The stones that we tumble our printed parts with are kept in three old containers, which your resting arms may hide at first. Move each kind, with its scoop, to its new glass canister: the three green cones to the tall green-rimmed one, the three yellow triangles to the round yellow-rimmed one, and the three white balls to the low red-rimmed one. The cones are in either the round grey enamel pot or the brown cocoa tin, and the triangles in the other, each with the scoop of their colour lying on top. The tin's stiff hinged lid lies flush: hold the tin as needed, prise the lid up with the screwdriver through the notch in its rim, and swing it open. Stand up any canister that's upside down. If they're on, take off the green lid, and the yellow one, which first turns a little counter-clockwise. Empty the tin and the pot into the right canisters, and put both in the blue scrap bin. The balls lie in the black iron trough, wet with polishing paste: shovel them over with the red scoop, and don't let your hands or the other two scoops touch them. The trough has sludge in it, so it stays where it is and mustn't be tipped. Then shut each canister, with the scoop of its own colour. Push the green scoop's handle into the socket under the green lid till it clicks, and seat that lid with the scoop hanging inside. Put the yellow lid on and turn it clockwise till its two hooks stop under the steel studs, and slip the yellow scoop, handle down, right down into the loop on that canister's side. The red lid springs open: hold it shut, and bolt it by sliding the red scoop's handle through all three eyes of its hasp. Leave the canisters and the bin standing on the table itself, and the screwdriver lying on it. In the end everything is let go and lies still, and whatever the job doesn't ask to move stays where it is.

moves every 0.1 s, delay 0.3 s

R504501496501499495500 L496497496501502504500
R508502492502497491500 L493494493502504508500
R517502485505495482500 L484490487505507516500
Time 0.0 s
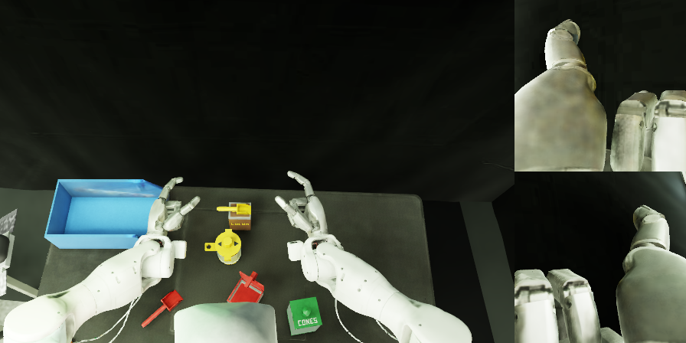C562 R524759375415472545470455416095e601738277 L461779382581492559451547573099e393737283

R522504479507493475500e522483476 L478487481507510523500e472474482
R527504477508493473500e521483472 L473486480507511526500e472471478
R527505475507492471500 L473488478507511526500
R527504476507492471500 L473489478507511526500
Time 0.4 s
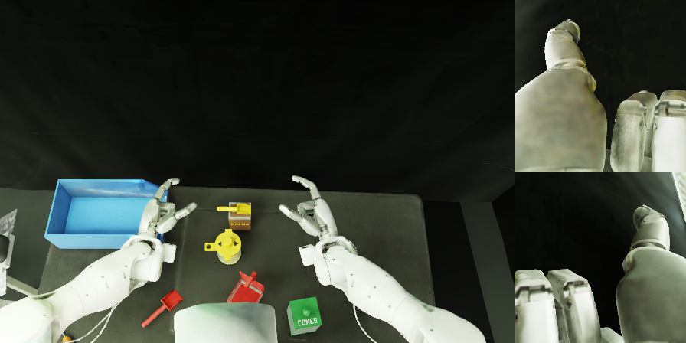C562 R528760370408489537468468411095e606733273 L457775377586505550451534580099e388730280

R527504476508492472500 L474490478507512527500
R527504476508492472500 L474491479508512526500
R527504476508493471500 L473493479508511526500
R527504476508493471500 L474495478507511526500
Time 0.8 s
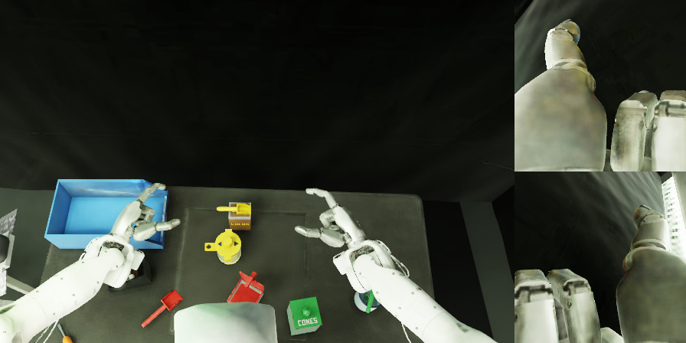C562 R540762359407526526472494404095e614725261 L447771367585538536459507591099e378717270

R528504476507492472500 L474496478507511526500
R527505476507492471500 L474498478508512526500
R526504476508493471500 L474499478508512526500
R527504475508492472500 L475501477507511526500
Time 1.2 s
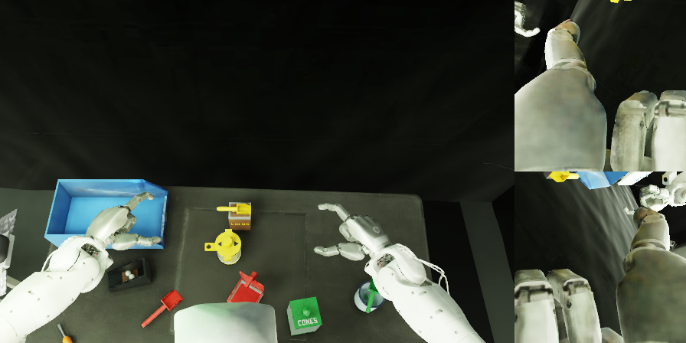C562 R552764348424561521487517402095e619720248 L436768356569567527479483596099e372709258

R527504475508492472500 L475503478507511526500
R524504478507493474500 L477504480507510524500
R522503480506494476500 L480504481506509521500
R515502486504496484500 L486504487504507514500
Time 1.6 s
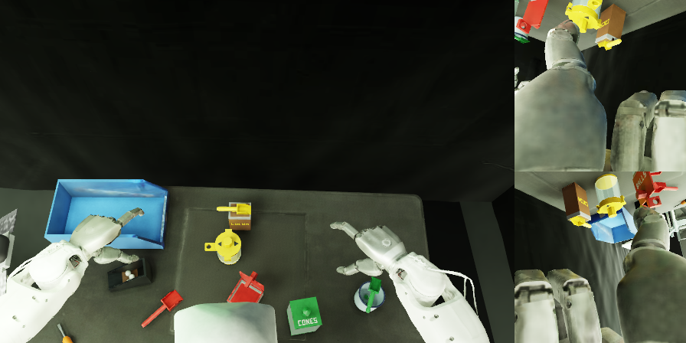C562 R563767338454586523511532406095e620719235 L426769345541588524508471595099e369707245

R509501492503498491500 L492503493502504508500
R504501496501499496500 L496501497501501504500
hold
hold
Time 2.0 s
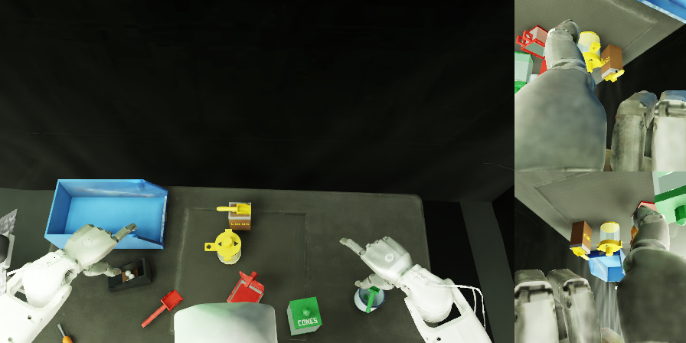C562 R572768331479593529528534410095e620719225 L419770339519595526528469591099e368707237

hold
hold
L509503505499499500460
L518506511497498500460
L535511521495496501460
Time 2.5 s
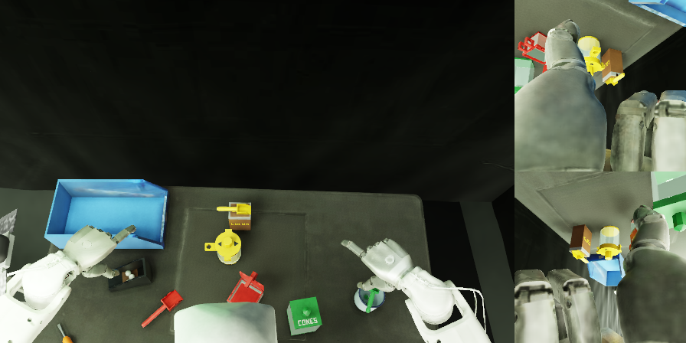C562 R572768330480594529529534411095e620719224 L419770338517595527529469591099e369707238

L548515529493494501473
L554516531492495501491
L556516532493495502500
L556516532493494502500
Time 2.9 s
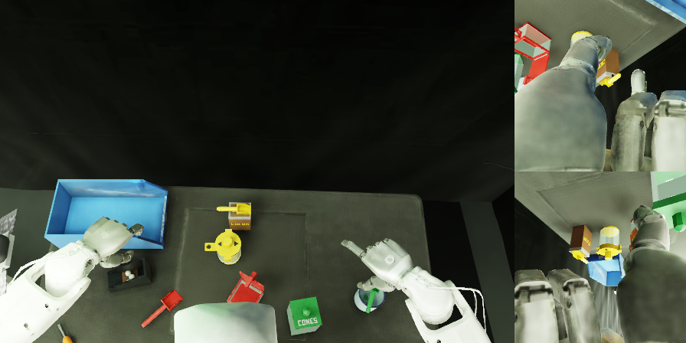C562 R572768330480594529529534411095e620719224 L429774346515596522523474594034e371707251

L556516531492494501500
L557516531493494501500
L557517531493494501500
L553516529493495501500
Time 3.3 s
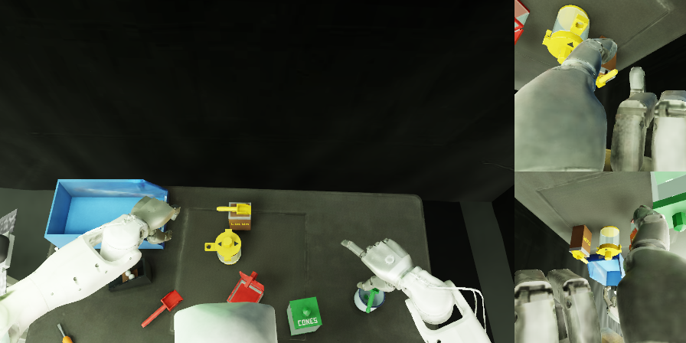C562 R572768330480594529529534411095e620719224 L451781361512599513513486598028e383708278

L550514527493496501500
L536510517495497501500
L523506509497498501500
L510503505
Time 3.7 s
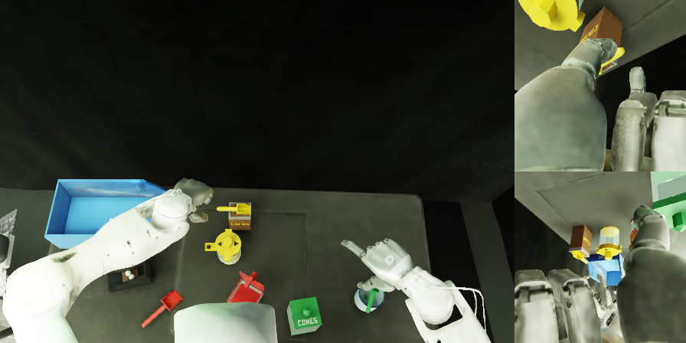C562 R572768330480594529529534411095e620719224 L473787376510599503504497600028e404713297

L504501500
hold
hold
L500507499
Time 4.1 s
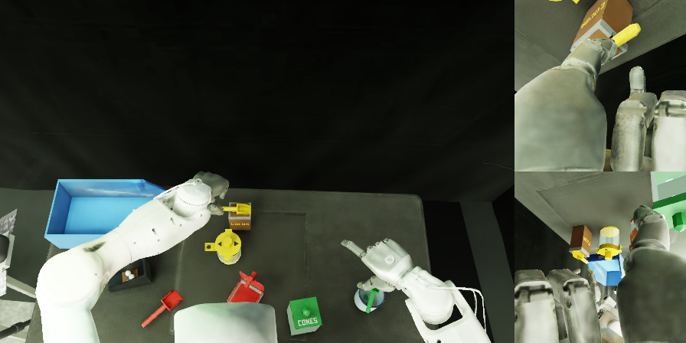C562 R572768330480594529529534411095e620719224 L481790381509600499501501600028e415716303

L501513499501501499500
L502516499
L502518499
L502515499
L502511499
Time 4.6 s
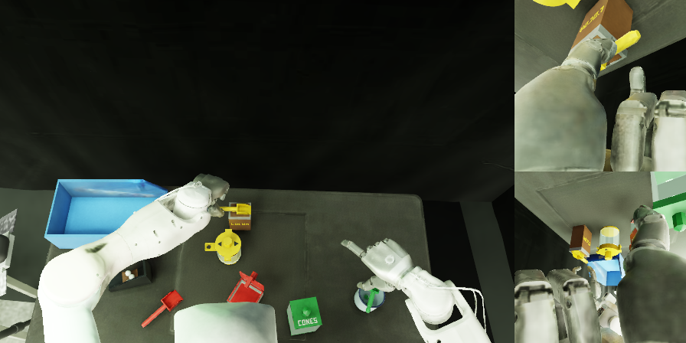C562 R572768330480594529529534411095e620719224 L481793380509600500502500600028e416717303

L501505500500500500471
L501501500500500500471
L500500500500500500493
L500500500500500500493
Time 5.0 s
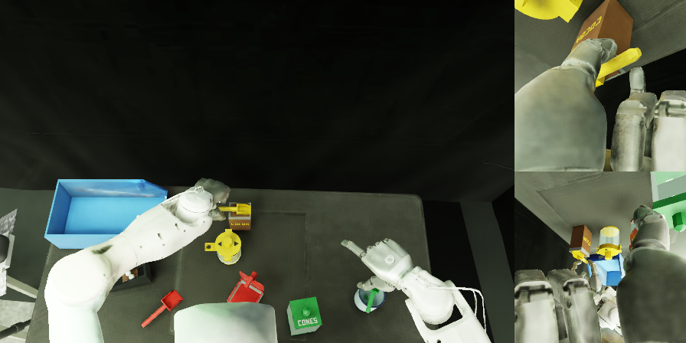C562 R572768330480594529529534411095e620719224 L482799380509600500502500600019e417720303

L500500500500500500493
L500491500
L500483500
L493470495500502500493
L486461488500505500493
L473465479501509500493
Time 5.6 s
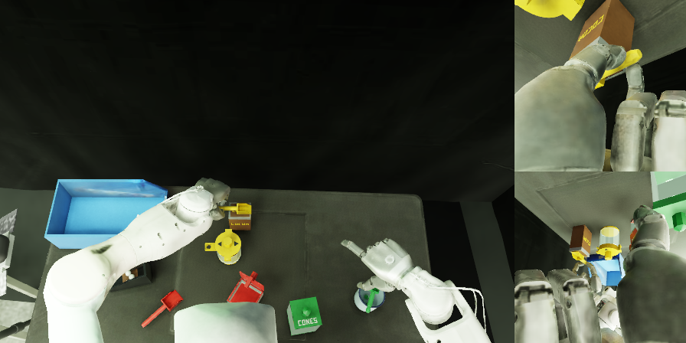C562 R572768330480594529529534411095e620719224 L482797380509600500502500600009e416718302

L464473470502513500493
L459495468502513500493
L459514467501513499493
L465530470500512499493
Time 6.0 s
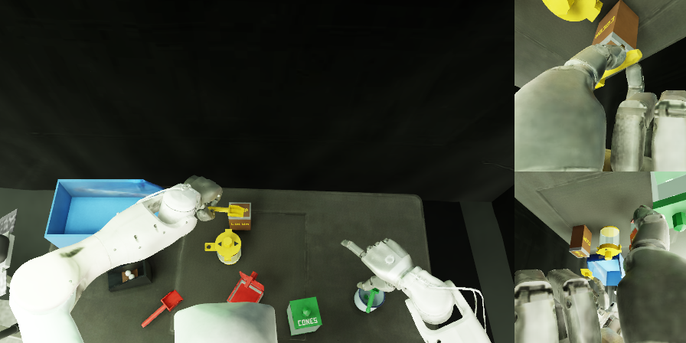C562 R572768330480594529529534411095e620719224 L475782372509600499514499599009e404710297

L469540474500510500493
L474546476500509500493
L477549479501508500493
L482547483500507500493
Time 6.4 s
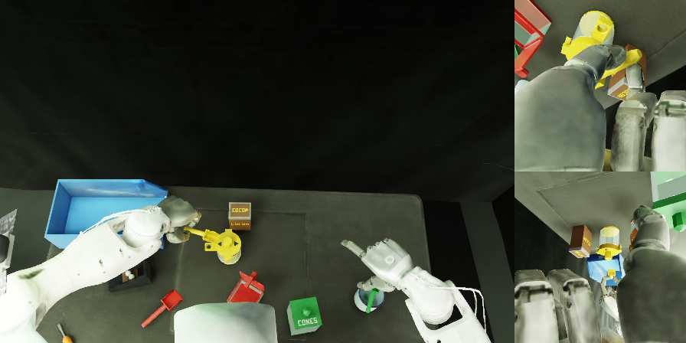C562 R572768330480594529529534411095e620719224 L459790358510600499533498594009e390709287

L485543486500506500493
L491529490500504500493
L496518494
L499508498
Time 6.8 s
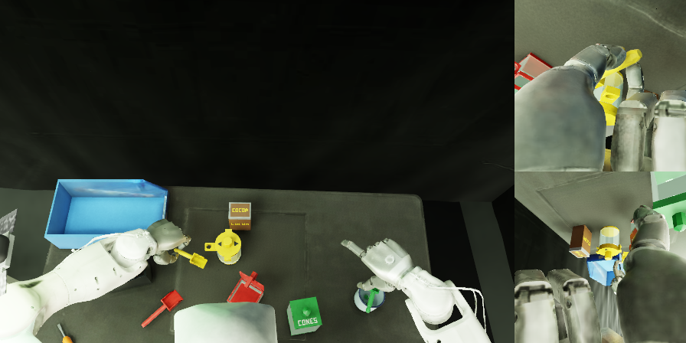C562 R572768330480594529529534411095e620719224 L450811349510600499544497590009e387715284

L500502499
hold
hold
R491503503499501501460 L500505500501502500493
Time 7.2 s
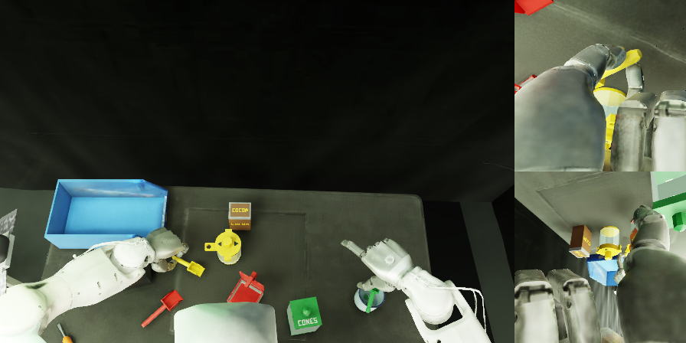C562 R572768330480594529529534411095e620719224 L448818347510600498546497589009e388718284

R482505506498501502460 L500511501501503500493
R465510512495503505475 L501514500500503500493
R451515517493505507490 L501514500499503500493
R445517518493504507500 L501511499
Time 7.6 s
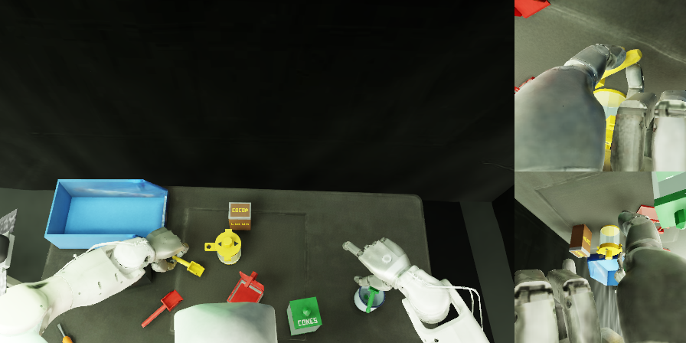C562 R569769331480594528528533410061e620719228 L448819347510600499547496588009e389719285

R443518518493505507500 L501508499
R443518518492505508500 L500504500500500500515
R443517519492504508500 L500501499500500500515
R442517519493505508500 L500500499500500500511
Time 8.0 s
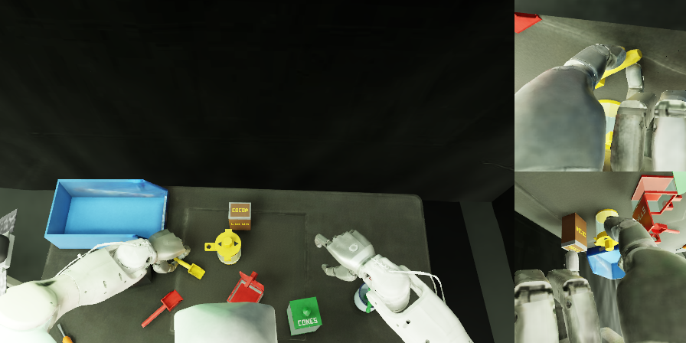C562 R548775338472594520518526405043e619719245 L449824347509600498550497587009e391722287

R442517518493505508500
R442517518492505508500
R442517518492505508500
R447516517493504507500 L499492501
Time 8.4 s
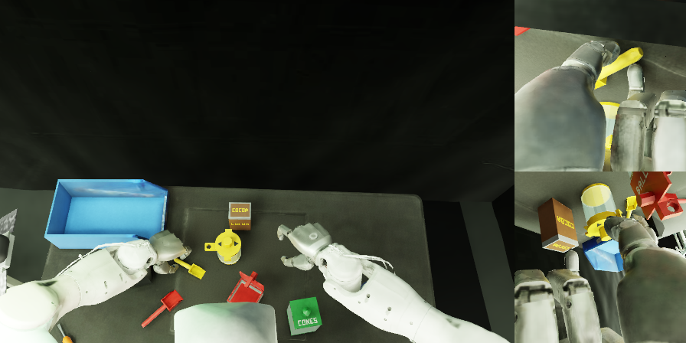C562 R523783345462592511507515401043e611723269 L449825347510600498550497587020e392722287

R451514515494504506500 L499483501
R466509510496503505500 L499473501500499500518
R479505506498501503500 L499467501500498499518
R491503503 L507475505499492496508
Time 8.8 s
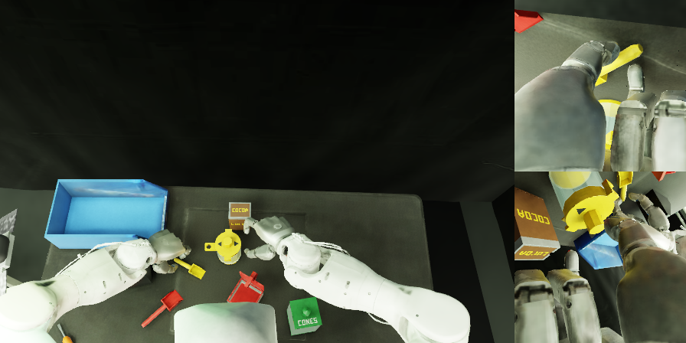C562 R500791352453588504499504400043e596729286 L449822347509600498550497587020e391721286

R498500500 L516485507497487493500
L526485508496481490500
L533483509495475487500
L531485508495477488500
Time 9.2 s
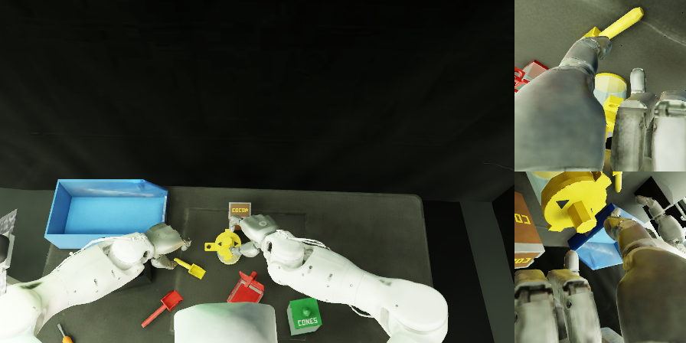C562 R492793354450587502497500400043e589732291 L451811349514599498542496591037e387716284

L528486508495480489500
L520490505497487493500
L512495502498492496500
Re499494503 L506498501499496498500
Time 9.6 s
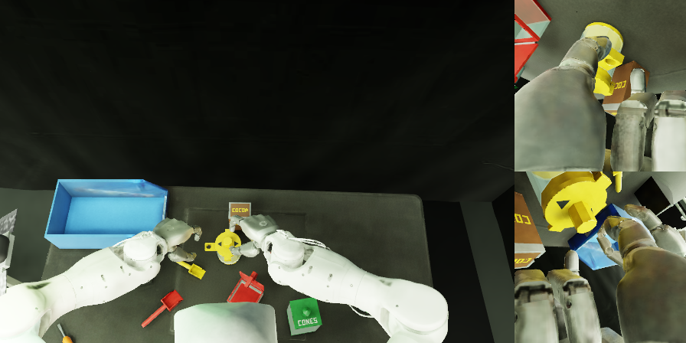C562 R492793354450587502497500400043e590732291 L463804353532595500508498600037e389719285

Re499494503
hold
hold
hold
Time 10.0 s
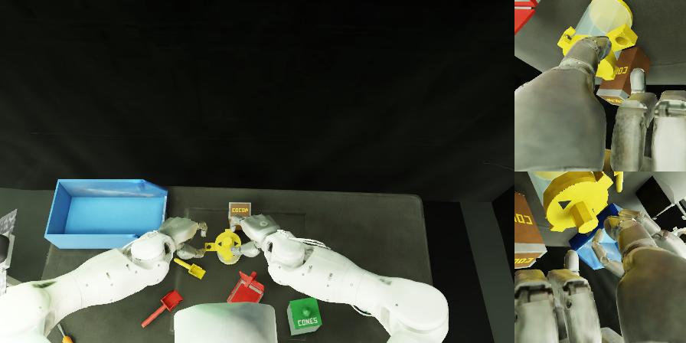C562 R492793354450587502496500400043e589731291 L468802354537593501497500600037e390720286

hold
hold
hold
hold
